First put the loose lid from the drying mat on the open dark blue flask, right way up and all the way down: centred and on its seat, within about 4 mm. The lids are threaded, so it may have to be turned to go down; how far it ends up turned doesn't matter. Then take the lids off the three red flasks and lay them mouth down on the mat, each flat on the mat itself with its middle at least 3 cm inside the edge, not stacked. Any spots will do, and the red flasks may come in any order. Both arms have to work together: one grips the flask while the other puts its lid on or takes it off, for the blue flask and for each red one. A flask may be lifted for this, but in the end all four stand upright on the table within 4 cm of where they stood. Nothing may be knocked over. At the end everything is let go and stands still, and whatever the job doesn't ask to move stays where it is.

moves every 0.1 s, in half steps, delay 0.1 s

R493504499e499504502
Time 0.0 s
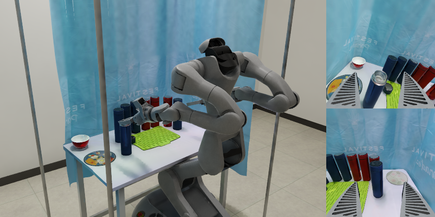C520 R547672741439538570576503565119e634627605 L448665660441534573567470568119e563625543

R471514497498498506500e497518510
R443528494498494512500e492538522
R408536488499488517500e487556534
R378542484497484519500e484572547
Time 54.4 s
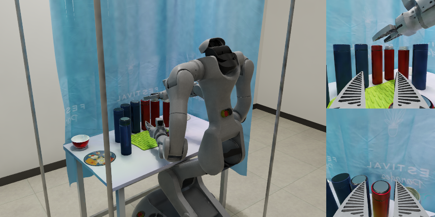C520 R471668759418530548551500586075e593668658 L481697718478500598598501522084e499660559

hold
hold
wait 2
R496510502
R491518505
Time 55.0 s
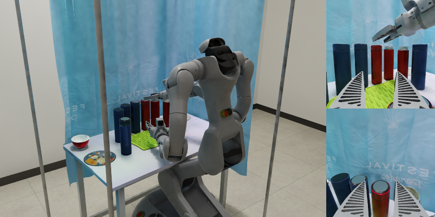C520 R471668759418530549551500586075e592668658 L482697718478500598598500522084e499660559

R484528510
R481532510
R486520507
R488512505
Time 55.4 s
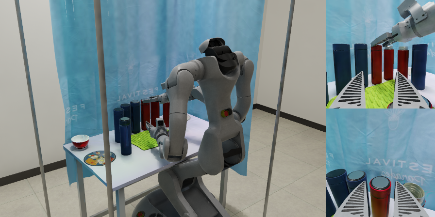C520 R468675760418531549551500586075e592668658 L482697718478500598598500522084e499660559

R486512507
R492506504500500500460
R494498500500500500460
R497494500499500502460
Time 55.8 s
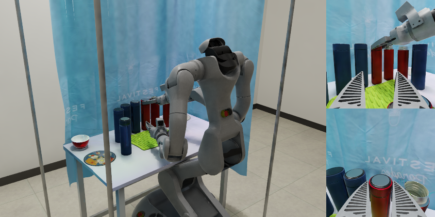C520 R467677761418531549551500586061e591668659 L482697718478500598598500522084e499660559

R497494500499500502460
R499482502500500500460
R499470502
R497464500
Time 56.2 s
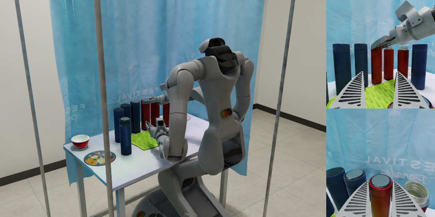C520 R467676761419532549552500586060e590668659 L482697718478500598598500522084e499660559

R497468500
R497480500
R497488500
R498492499
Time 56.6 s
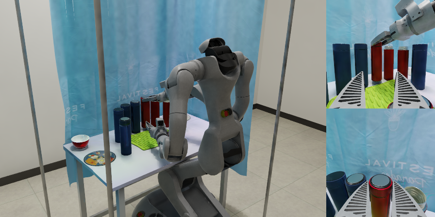C520 R467672761419532549552500586060e589668660 L482697718478500598598500522084e499660559

R498492499
R497492500
R499494502
R500496500
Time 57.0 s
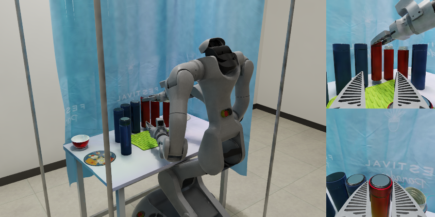C520 R466672761419531549552500586060e589668660 L482697718478500598598500522084e499660559

hold
hold
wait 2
R503500490
R507498480500498500490
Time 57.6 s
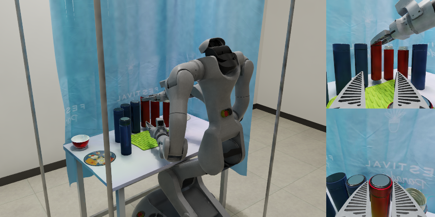C520 R466671761418531549551500586060e590668660 L482697718478500598598500522084e499660559

R512500461500496500490
R517502446500494500490
R520506439500492500490 L501500508500492500500
R523506438500492500490 L501500514500484500500
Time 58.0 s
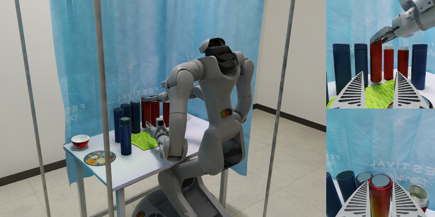C520 R469670753417530546549500587060e594668656 L481697718477500597597500523084e500660560

R525506440498490499490 L505500522500472500500
R526506438498490499490 L502500528500462500500
R527510439498488499490 L497498541501464498500
R526512438500488500490 L486496554501470498500
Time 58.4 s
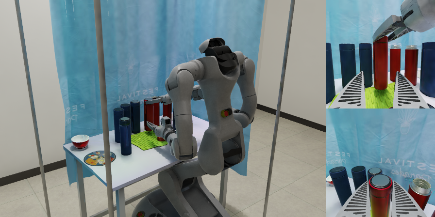C520 R474670742414531541543500590060e603667651 L482698722457500590590501543084e511664567

R522510456500490500490 L480492551501484498493
R517508464497492500490 L478492544503494500493
R509504484 L484494526502498501460
R502502491 L491492511502500501460
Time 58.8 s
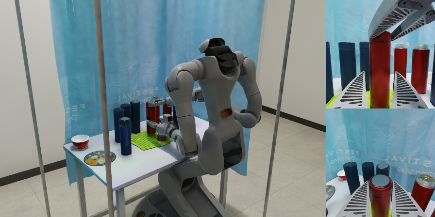C520 R477672734412531536537500593060e611666647 L479698730448501585585500552067e516668578

L496494502502500501460
R498500496 L497494500502500501460
R498500496500492500490 L497494500500506500460
R500500497500486500490 L496494499500514500460
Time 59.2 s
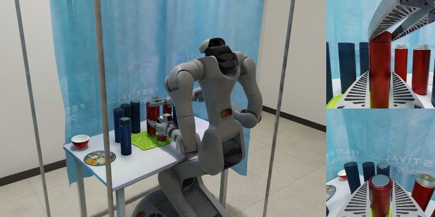C520 R478672734411531535537500593060e612666648 L479698731449500586586500551055e515668578

R498502496500480500490 L494496498502522501490
R497502495500474500490 L494498498502526501490
R495498496500470500490 L491494498502530501490
R496496499500468500490 L490492499500534503490
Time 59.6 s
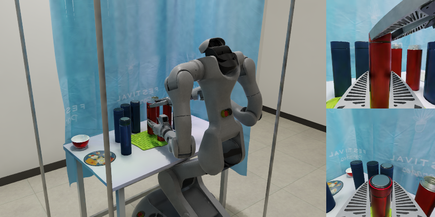C520 R478672733407531521522500597060e614667658 L479698731463501593593499537055e507666573

R496494499500466500490 L492492501500536503490
R496494499502466501490 L492492501502536504490
R496494499502466501490 L490492502502534504490
R497496500500466500490 L492494504502536504490
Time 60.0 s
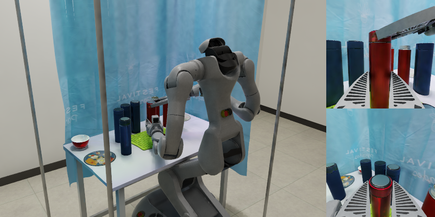C520 R478672733405531499499500600060e614667674 L478698730488501599599499512055e493662569

R497494500500470500490 L493492505502534504490
R497490503502472501490 L493490505502530504490
R496492502500476503490 L495492503502524504490
R496494502499482502490 L495490503502520504490
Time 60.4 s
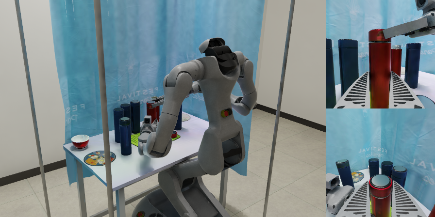C520 R478672733407531479478500598060e612665688 L478699730510501600600499490055e482659571

R499486502500490500490 L496488505503512503490
R499476502 L497490503
R499476502e512490520 L500492503
R500478500e513490519 L500490503
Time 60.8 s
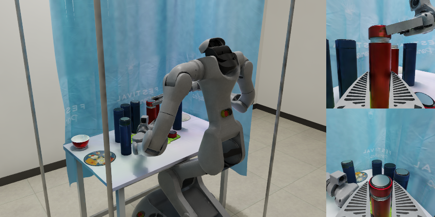C520 R477668733409530473472500596060e610663694 L477699730516501599599500484055e478657574

R500486503 L502490504
R499486502 L500490503
R499486502 L500492503
R500488503 L500494503
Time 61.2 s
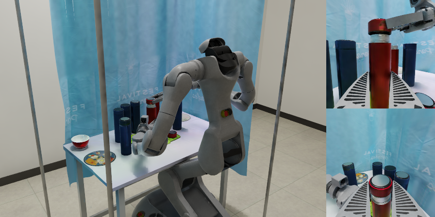C520 R477665733409531473471500596060e612662697 L477698730517500599599500483055e478657574

R499488504
R499486504e508492512
R499490504e511492512
hold
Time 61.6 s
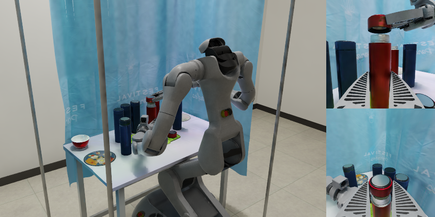C520 R477663733409530473472500596060e612661698 L477698730517500599599500483055e478657574

hold
hold
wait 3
R512500505500510500490
R524500509500518500490
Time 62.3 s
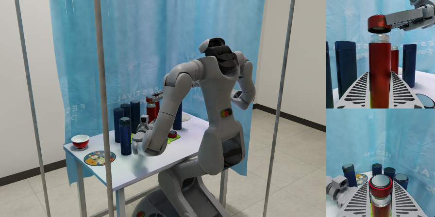C520 R478662734408531475473500596060e613661697 L477697731517500599599500483055e478657574

R542508509497526500490
R555512512497534500490
R565520510496534499490
R569526511497530497490
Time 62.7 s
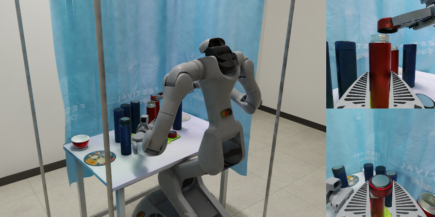C520 R486662738405530494494499600060e621663685 L477697731517500599599500483055e478657574

R565538516498528499490
R561548515498526499490
R551558514498522499490 L497502510500490500490
R542564512498520499490 L494502523500482500490
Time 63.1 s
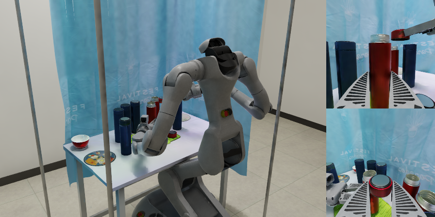C520 R499670742406530514514500599060e629663665 L476696732514499599599501486055e479658575

R530574507498516499490 L495506537498472499490
R522578502498514499490 L491508548497464497490
R515578504498512499490 L492506550498460496490
R509578502498510499490 L490506552500460497490
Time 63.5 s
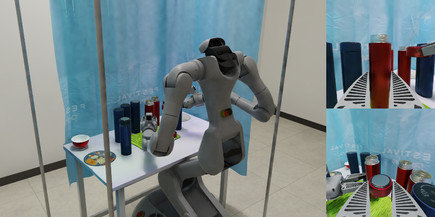C520 R503682743407530522523500597060e631662654 L474697740494500600600502506055e486662578

R506580502500508500490 L489504556500466497490
R504578501500508500490 L486504564500472497490
R496576505500508500490 L480502567500484500490
R488572505500506500490 L482504565500492500490
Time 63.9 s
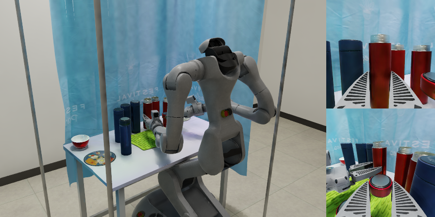C520 R503697743409530527529500596060e629662649 L471697751472500596596500528055e496667589

R476560513 L480510549
R467552517500504500490 L488514537
R459542521 L492522519
R454534521 L498522509
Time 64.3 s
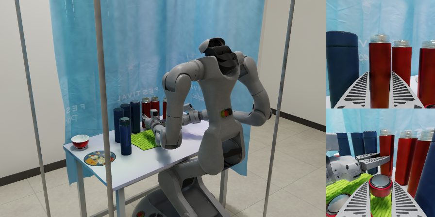C520 R498710745410531530531501595060e623664650 L468700760470500595595500530055e495667600

R459536521 L502522501
R466540519 L500518500
R483538511 L500510500500502500514
R493532505 L502506501498502499509
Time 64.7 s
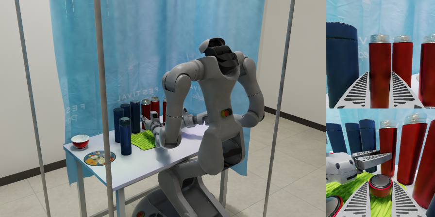C520 R490718748410531530532501595060e616667654 L468703761470499595595500530055e495667604

R499526502 L498508499498500499508
R499520502 L498510496
R499510502503500500518 L499510492
R501510498501500498518 L500508487
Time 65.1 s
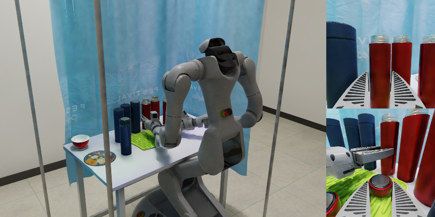C520 R490721749409530530532501595060e614667656 L468703761470499596596500530061e495667603

R504512498500502497516 L504510477
R504512498 L507512470
R512504495 L509516461
R521498491 L510516456
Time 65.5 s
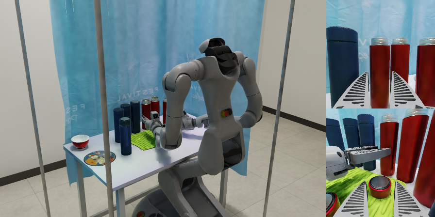C520 R490721749410529531533501595075e614667655 L470702758471498596596500529061e496667600

R536484486 L509516455497498500508
R547474482 L510514456496498502508
R551470477 L510506456497500500515
R552470476 L509502458497500500512
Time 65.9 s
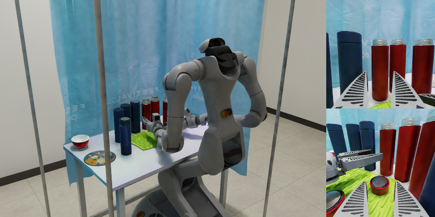C520 R496716747410530532533500594075e619665651 L472702750470498595595500530070e497668592

R547466475 L507496464496500499518
R545462475 L504488467496500499513
R542454472498498499505 L502478470497500500520
R539446472498498499505 L500472472498500499516
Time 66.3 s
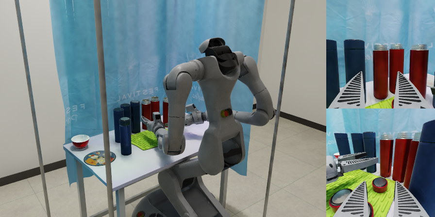C520 R505707744410530531533500594076e628661646 L473697744470499596596501530092e498667584

R539434470498498499507 L499464473498498499525
R538426467498498499505 L501460474496500499518
R525458474 L500482482496500499509
R510492485 L501504490
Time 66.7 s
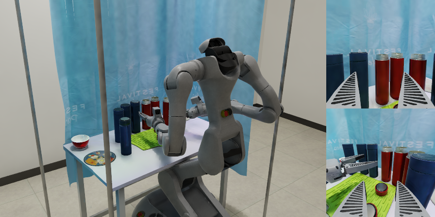C520 R512693739410530531532500595082e635656641 L473688740470499595595500530118e499666576

R504506495 L502514494
R504504498 L501510496
R504504498 L501510496
R504504498 L500512497
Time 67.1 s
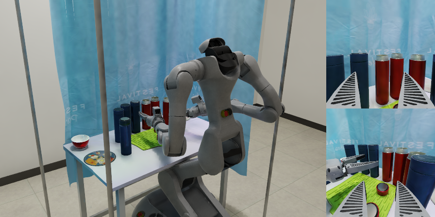C520 R512693738410530530532500595082e636655640 L473688739470499595595500530119e499666575

L500508497
L500506497
hold
hold
